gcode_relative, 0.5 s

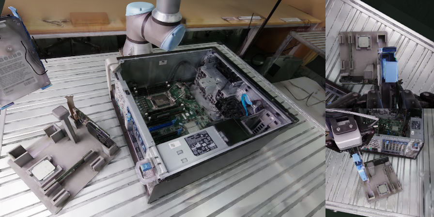R 370 -399 339, 0 0 -100, -87 -50 0, 25. Camera 721 -273 495, -55 38 -74, 42 90 15

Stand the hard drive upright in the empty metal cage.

G91 G1 X50.5 Y40.5 Z0.1 A0.6 B-0.8 C-3.3 S0.0
